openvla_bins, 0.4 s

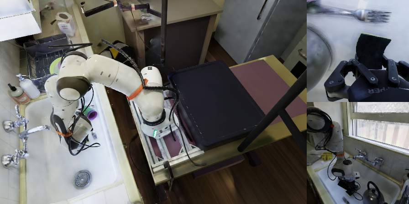R -493 261 1296, -9 58 81, 58 69 -44, 56. Camera 1079, 0 -57 -82

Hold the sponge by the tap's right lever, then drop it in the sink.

127 134 135 128 128 128 52
